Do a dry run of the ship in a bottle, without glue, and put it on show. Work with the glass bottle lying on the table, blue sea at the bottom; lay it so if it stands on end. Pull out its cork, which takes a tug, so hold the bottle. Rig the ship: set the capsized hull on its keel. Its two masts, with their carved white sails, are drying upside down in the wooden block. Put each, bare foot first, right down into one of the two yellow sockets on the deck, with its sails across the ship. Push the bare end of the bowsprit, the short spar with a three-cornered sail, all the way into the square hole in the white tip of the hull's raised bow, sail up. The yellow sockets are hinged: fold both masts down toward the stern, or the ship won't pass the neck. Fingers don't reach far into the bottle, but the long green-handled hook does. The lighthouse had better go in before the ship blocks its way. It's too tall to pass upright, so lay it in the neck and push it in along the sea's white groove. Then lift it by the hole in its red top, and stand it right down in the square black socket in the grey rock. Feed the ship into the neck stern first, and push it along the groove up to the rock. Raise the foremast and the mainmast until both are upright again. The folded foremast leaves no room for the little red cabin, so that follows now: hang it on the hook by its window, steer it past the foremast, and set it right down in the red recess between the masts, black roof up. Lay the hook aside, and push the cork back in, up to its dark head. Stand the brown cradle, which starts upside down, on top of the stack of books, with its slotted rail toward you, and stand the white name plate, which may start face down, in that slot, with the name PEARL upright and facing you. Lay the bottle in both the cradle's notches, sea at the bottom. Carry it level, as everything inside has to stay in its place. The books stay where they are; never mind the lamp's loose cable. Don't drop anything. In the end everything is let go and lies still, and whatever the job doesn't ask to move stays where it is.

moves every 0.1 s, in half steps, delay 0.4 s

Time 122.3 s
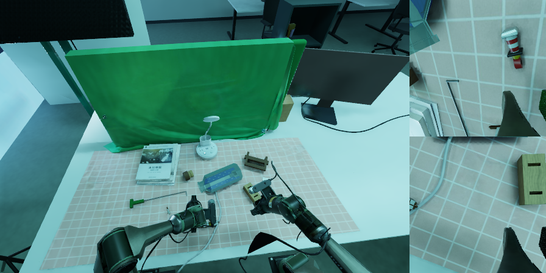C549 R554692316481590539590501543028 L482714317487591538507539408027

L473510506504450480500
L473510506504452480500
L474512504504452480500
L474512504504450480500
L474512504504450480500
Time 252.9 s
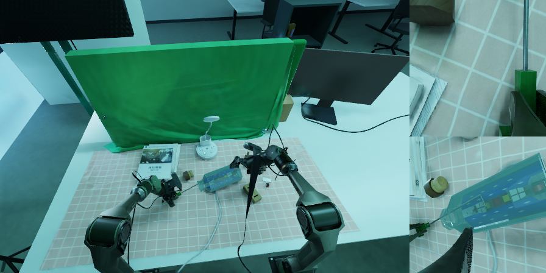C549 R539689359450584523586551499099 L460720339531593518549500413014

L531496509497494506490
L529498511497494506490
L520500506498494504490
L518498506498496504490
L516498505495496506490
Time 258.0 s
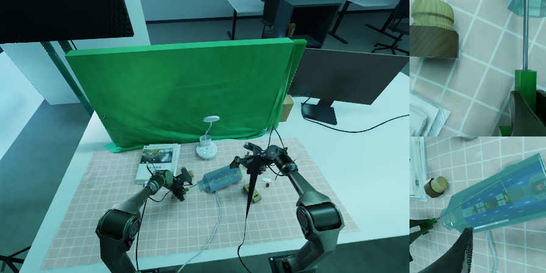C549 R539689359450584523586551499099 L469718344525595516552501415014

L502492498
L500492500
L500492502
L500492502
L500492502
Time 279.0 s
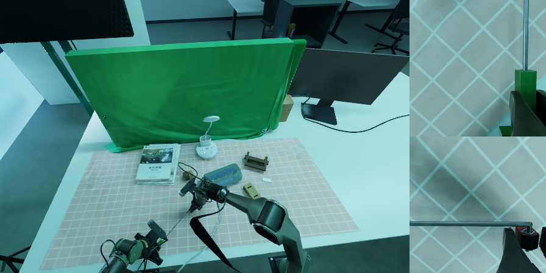C549 R490717326487599511564500577028 L447716282515597521579501439014

R500482498
R500462496
R502448496
R506438497
R531444513497512506506
R554450527495522514506
R569460538492532519512
R574468547492536521510
R549480533495526516505
R549480533494524518510 L499498510
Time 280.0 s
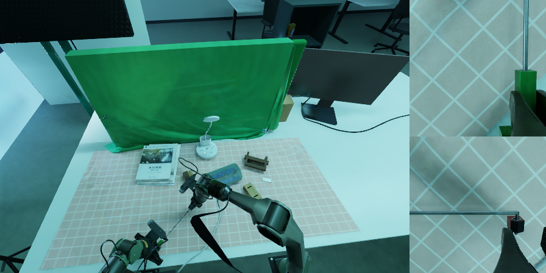C549 R492708327485598511566502575032 L447716282515597521579501439014

R555478535494526520510 L498498520502504498490
R544482528495522516505 L498498520
R549480535497524516510 L498494526504504498490
R557478537494526518510 L497492528
R546482528497520516505 L498492526
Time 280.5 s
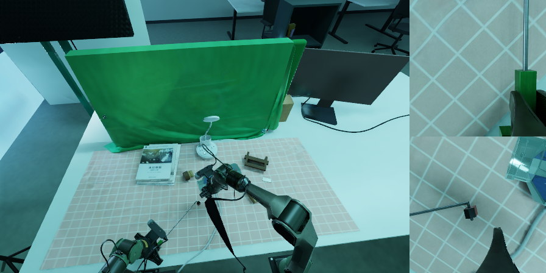C549 R504702335476597510580514558050 L446716283514597521579501439014

R551480533496524518510 L498492526
R557478535494528520510 L495492528
R544480528495522516505 L498492524
R549478531497524516510 L498492526
R557476533494526518510 L495492528
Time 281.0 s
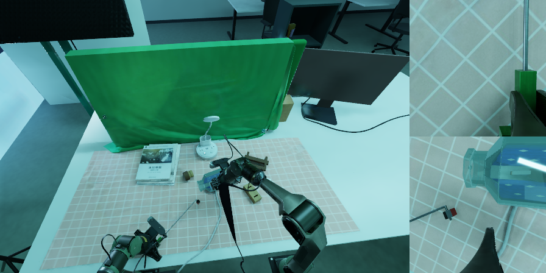C549 R514699342468594511587525542064 L445717285515597520578501438014

R546482524495520516505 L496492526
R550480529495522516510 L495492528
R556478529494524518510 L495492528504498498490
R544480520495518516505 L496492524
R550478525495522516510 L496492526
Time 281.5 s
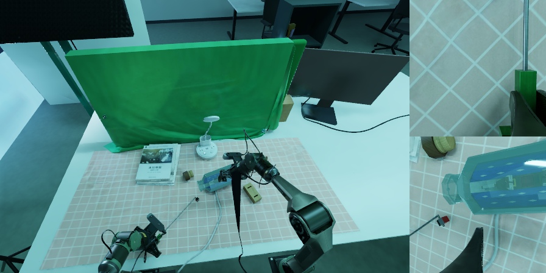C549 R524695350460590516590536524080 L444717289515597520578501438014

R550480525492522517510 L496492526
R544480522493520515505 L496492526
R527484515495510510500 L495492528
R508490505497502506500 L493492530
R500496498 L493492533
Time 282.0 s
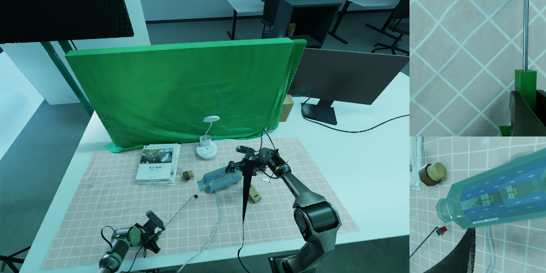C549 R534691357453586520588546507096 L443717292515597520579501439014

L493492533
L493494533
L491494533504498500490
L494494526
L498492524
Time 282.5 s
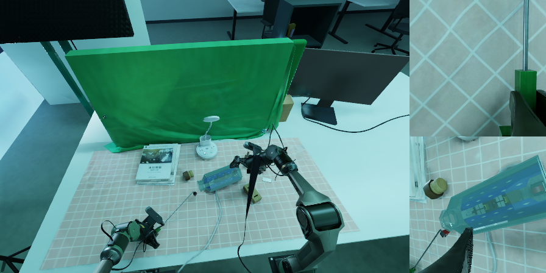C549 R539689360451584523586551499099 L441717296515597520579500439014

L504494524502498500490
L504492522
L508492521
L512494517
L513494515502502500490
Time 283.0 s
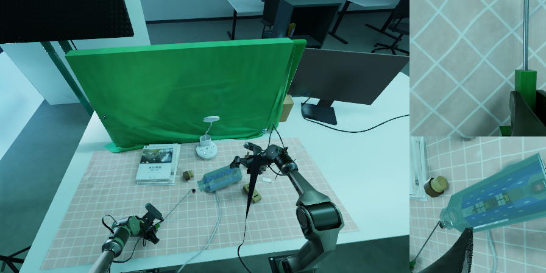C549 R539689359450584522586551499099 L440717299515597520579500439014

L509494513
L503494510
L501494510
L501494510
L501494510
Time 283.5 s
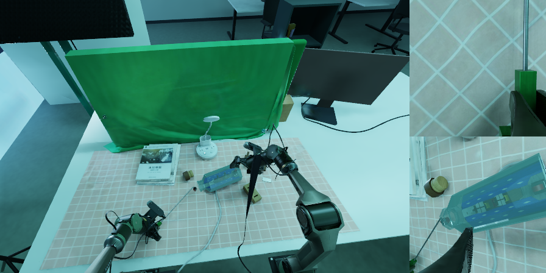C549 R539689359450584522586551500099 L442717301515597520580500440014

L499494508
L500496504
hold
hold
hold
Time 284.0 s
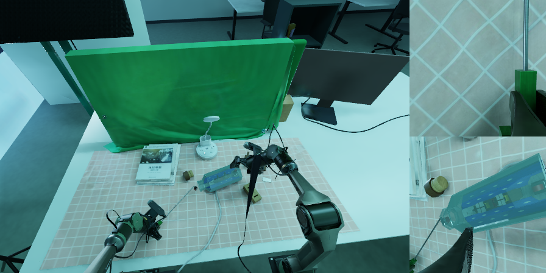C549 R539689359450584522586551500099 L442717302515597520579500439014

L502500502500498500490
L506500503
L512500505500496500490
L515500507
L519500510
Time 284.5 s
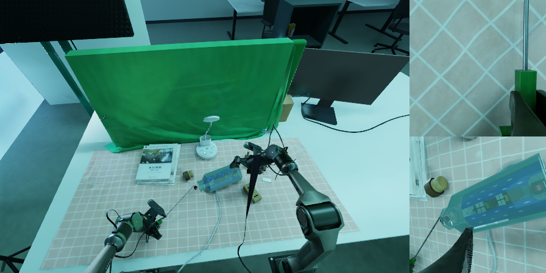C549 R539689359450584522586551500099 L442717303515597521579501439014

L521500512
L523500512
L523500512
L523500512
L523500510
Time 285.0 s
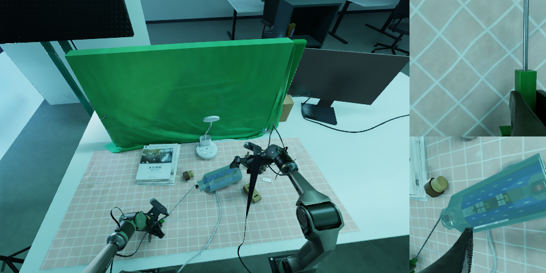C549 R539689359450584522586551500099 L445716304515597521580501440014

L523500510
L523500512
L519500514
L516500518
L514500517
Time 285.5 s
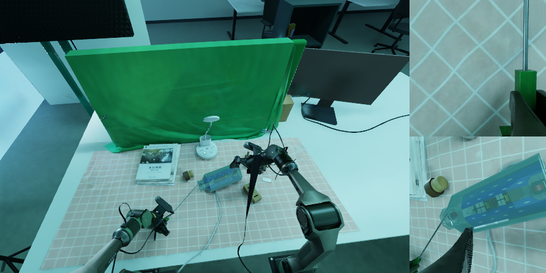C549 R539689359450584522586551500099 L450716306515597521580501440014

L514500519
L514498519
L516498520
L516498522502500498490
L514500519
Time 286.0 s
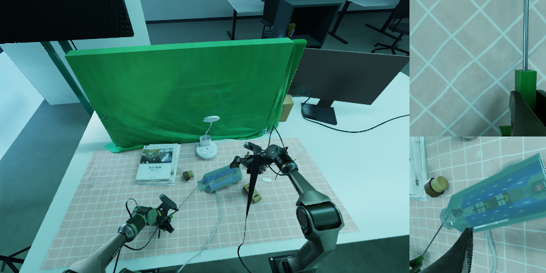C549 R539689359450584522586551500099 L454717309514597520580501441014

L514500519
L516498520
L514498519
L512500517
L511500513
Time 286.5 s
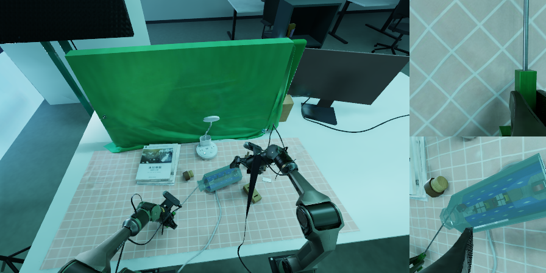C549 R539689359450584522586551500099 L457717312514597520580501440014

L511500513
L511498515
L509498513
L505498509
L502500504
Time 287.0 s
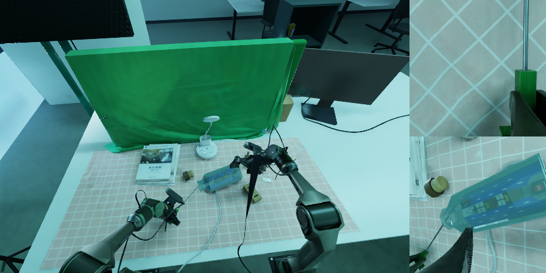C549 R539689359450584522586551500099 L460717315515597520580500440014

hold
hold
hold
hold
hold
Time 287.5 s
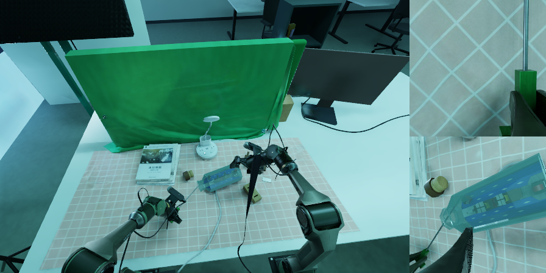C549 R539689359450584522586551500099 L461717317515597521580500440014

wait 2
L499500506500506500490
L499500510500512502490
L497500514500514502490
L497500514498512500490
L497502514496510500490
L497502512496510500490
L497502512496510500490
L499500512494510499490
L501500512494510499490
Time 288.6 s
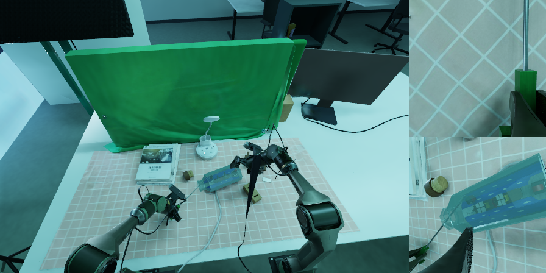C549 R539689359450584522586551500099 L461716320515596522576502435014

L501500512496508498490
L503502512496508498490
L505504512496508498490
L507504513496508498490
L505504512496508498490
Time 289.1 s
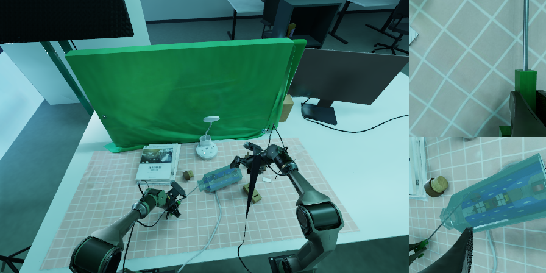C549 R539689359450584522586551500099 L461716325517596521571503430014

L505504512496508498490
L507504511496510498490
L507502511496510496490
L507502511496510496490
L507502511496512496490
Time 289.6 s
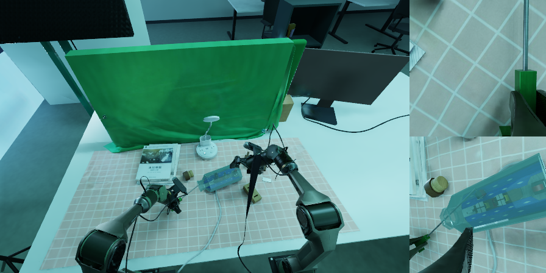C549 R539689359450584522586551500099 L462717330519596520567503426014

L507502509496512498490
L501500508494516497490
L497500510494518497490
L491500511494520497490
L489500509494520499490
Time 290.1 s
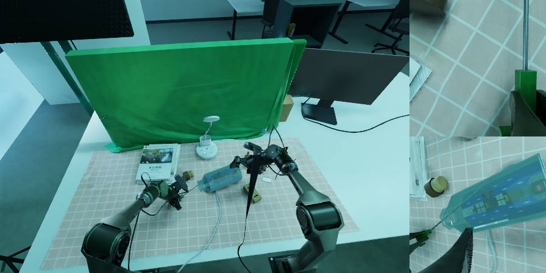C549 R539689359450584522586551500099 L464718334521596520561503421014

L489500509494518499490
L491500509494516497490
L494500501494512497490
L496498500494510497490
L496498502494510497490
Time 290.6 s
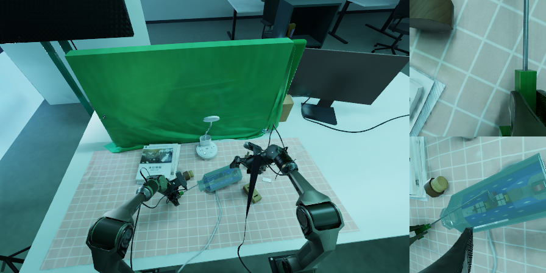C549 R539689359450584522586551500099 L462718339524596518551503414014

L496498502494510497490
L496500502494508497490
L496500504494506497490
L498500500494504497490
L501498494494502495490
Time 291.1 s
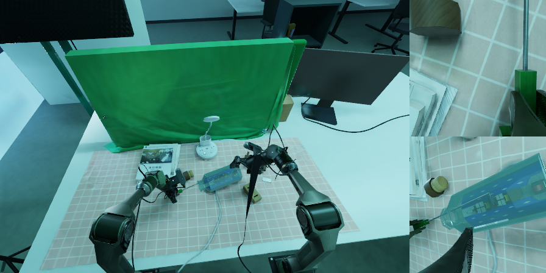C549 R539689359450584522586551500099 L461718342525596515544503410014

L501498490
L501498490
L501498490
L501498490
L501498490
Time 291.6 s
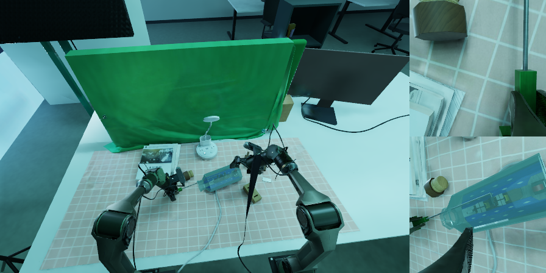C549 R539689359450584522586551500099 L460718344525596514541503409014

L501498494
hold
hold
hold
hold
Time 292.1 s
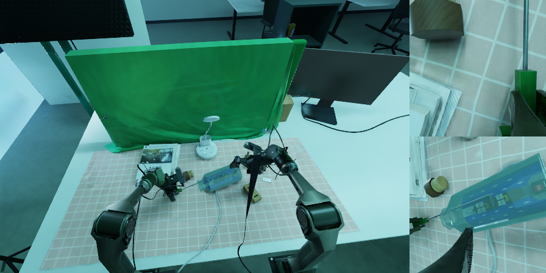C549 R539689359450584522586551500099 L460718343526596512541500409014

hold
L500502500
L500504502502500500490
L498506502
L498510502
L498512500
L500514500
L500516498
L498520496
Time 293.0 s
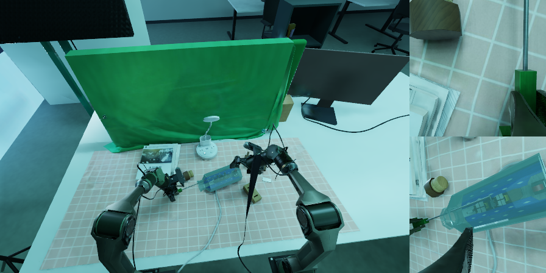C549 R539689359450584522586551500099 L460718343527596512541500409014

L498518496
L498516498
L498512498
L498512498
L498512498
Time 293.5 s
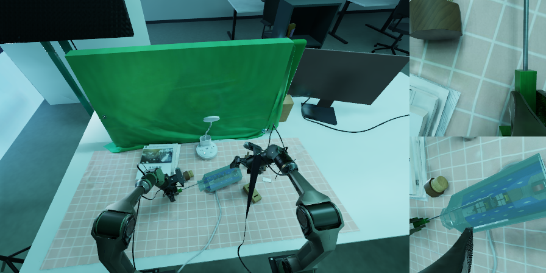C549 R539689359450584522586551500099 L460718343527595512541500409014

L498512498
L498510498
L500506500
hold
hold
hold
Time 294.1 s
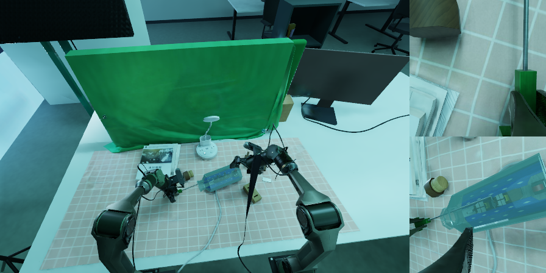C549 R539689359450584522586551500099 L460720343527596512541500409014

hold
L500500498500498502490
L502500496500496502490
L502500496500494502490
L503500494
L503498494500496502490
L503496492
L501496494
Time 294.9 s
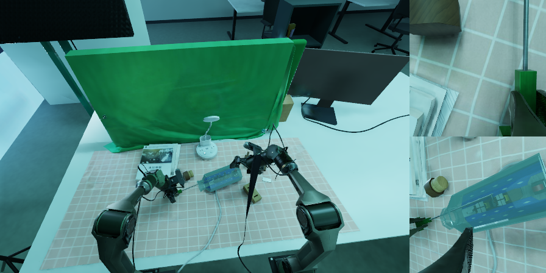C549 R539689359450584522586551500099 L460721343527596512542500409014

L501496494
L500496496
L500496496
L500496496
L500496496
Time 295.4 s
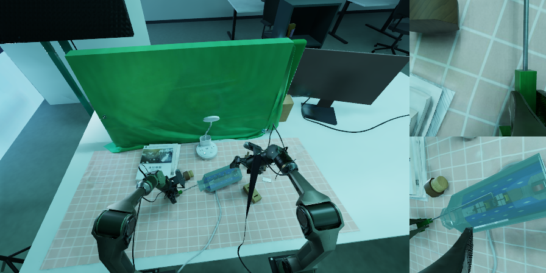C549 R539689359450584522586551500099 L460721342526596513545499410014

L500496498
hold
hold
hold
hold
L500498498500496498490
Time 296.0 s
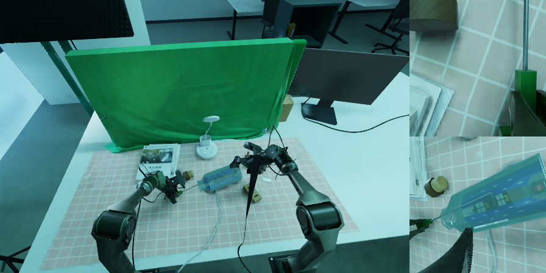C549 R539689359450584522586551500099 L461721342526596513545500411014

L502498496500492498490
L505498494502490498490
L505498492502490498490
L505498492500488498490
L505496494500486498490
L507496493500484500490
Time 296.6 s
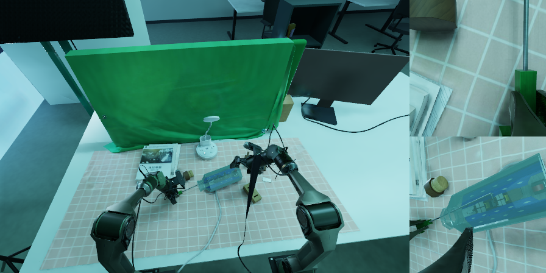C549 R539689359450584522586551500099 L461721341525596513546500411014

L507496491500482500490
L507496491500482500490
L507496491500482500490
L505496494502488500490
L507494495502492500490
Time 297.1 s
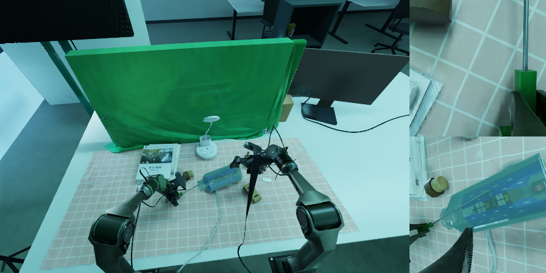C549 R539689359450584522586551500099 L462720338524596515553500415014

L509492495502494500490
L508492497
L506494501
L502496504
L502496504
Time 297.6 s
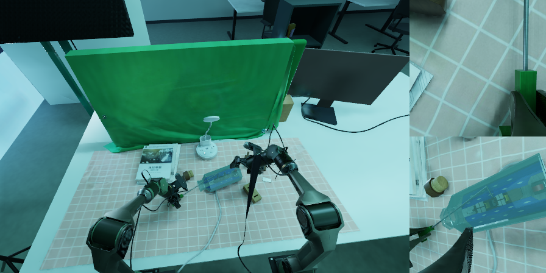C549 R539689359450584522586551500099 L463720335522596516559500419014

L502496504
L502496504
L502498504
hold
hold
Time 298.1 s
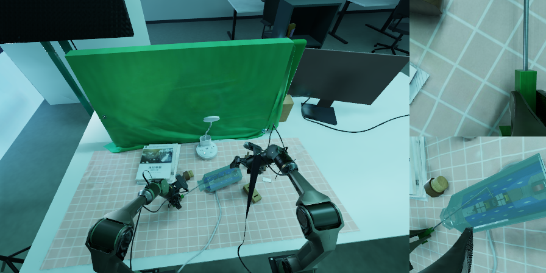C549 R539689359450584522586551500099 L464720335521596516560500420014

hold
L495492491496494504490
L488486483493490507490
L484486474493488507490
L483488470493488505490
L481496466494486503490
L481498464494486503490
L482498460493486505490
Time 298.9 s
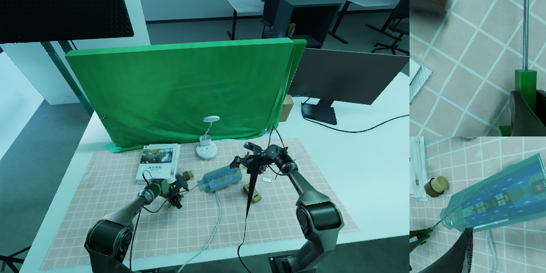C549 R539689359450584522586551500099 L463718334519597517563501422013

L484496458491484505490
L486494459489486505490
L486492459489486507490
L486492461491492507490
L485492463491496507490
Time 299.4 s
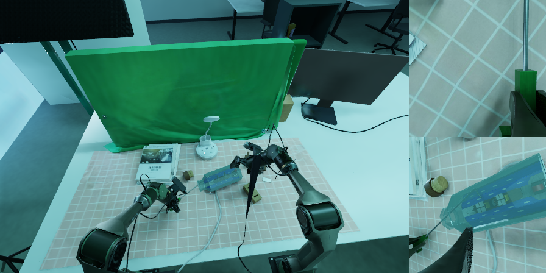C549 R539689359450584522586551500099 L460716328515597517569501427013

L478496478493508507490
L470500495493520505490
L465502507496524504490
L463500513496526502490
L468502517496524500490
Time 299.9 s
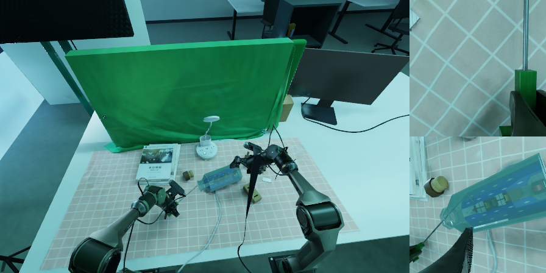C549 R539689359450584522586551500099 L459714322512598515573502432013

L470506519496522500490
L470510521498524498490
L472512522498524496490
L472514522499524494490
L474516522499524494490
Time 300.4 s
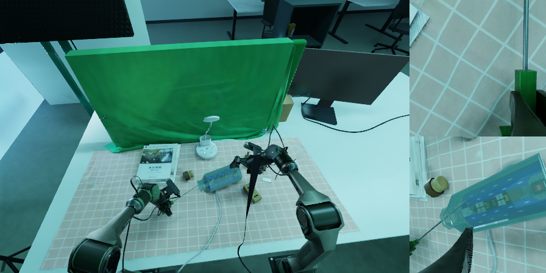C549 R539689359450584522586551500099 L452713325512598514563503423014

L474516520499526494490
L474516520499526494490
L472516518499524494490
L468514517499520494490
L464512503496514496490
